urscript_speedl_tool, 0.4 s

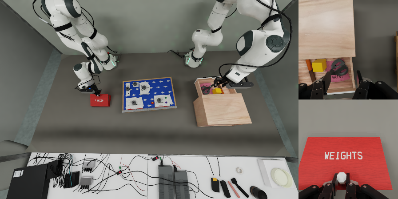R -582 960 398, 0 96 -28, -100 0 2, 19. L 468 658 329, 0 100 0, -100 0 1, 53. Camera 1054, -4 94 33, 100 4 0

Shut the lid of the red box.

speedl(in_tool([-0.015, 0.001, 0.027, 0.00, -0.18, 0.00]), a=5) # right
rq_move(255) # right
speedl(in_tool([0.000, 0.000, 0.000, 0.00, 0.00, 0.00]), a=5) # left
rq_move(106) # left
